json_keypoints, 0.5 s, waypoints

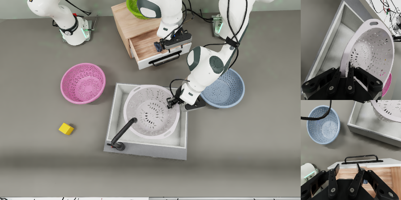R 263 132 223, 1 16 -99, 24 -96 -15, 65. L 558 99 140, 16 -43 -89, 30 -84 46, 15. Camera 843 23 1026, -34 -3 -94, 1 100 -4
{"right": {"points": [261.8, 112.7, 341.4, 252.5, 172.6, 229.5, 273.0, 91.3, 216.4]}, "left": {"points": [538.6, 150.1, 246.5, 563.6, 83.9, 148.0, 552.9, 113.5, 131.7]}}

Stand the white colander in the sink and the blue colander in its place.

{"right": {"points": [209.7, 62.5, 367.3, 191.4, 104.6, 248.6, 227.8, 28.3, 246.1]}, "left": {"points": [536.5, 136.0, 208.8, 556.2, 75.3, 106.7, 551.1, 92.3, 97.5]}}
